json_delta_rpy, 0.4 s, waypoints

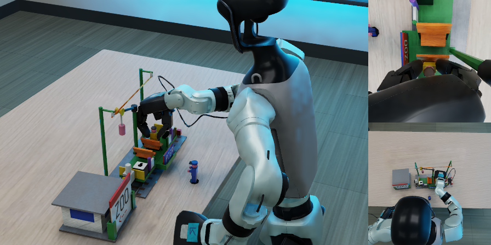R 331 -77 84, -5 19 -98, 99 12 -3, 20, tips -10 69 125, -10 95 123, -47 42 56. L 60 184 59, -6 -82 -57, 100 -7 -1, 0, tips 8 77 122, 7 83 124, 46 40 54. Camera -291 1056 861, 37 -79 -50, -91 -42 0

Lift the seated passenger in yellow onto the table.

{"right": {"position": {"x": -12.3, "y": -11.1, "z": 19.6}, "rotation": {"roll": -2.2, "pitch": 1.1, "yaw": 4.9}, "grip": 0.00, "index": {"index_x": 0.0, "index_y": 0.1, "index_z": 0.0}}, "left": {"position": {"x": 0.0, "y": 0.1, "z": -0.1}, "rotation": {"roll": 0.0, "pitch": 0.0, "yaw": -0.1}, "thumb": {"thumb_x": -0.2, "thumb_y": 0.9, "thumb_z": -0.4}, "index": {"index_x": 0.0, "index_y": 0.1, "index_z": 0.1}, "middle": {"middle_x": 0.0, "middle_y": 0.0, "middle_z": -0.1}}}
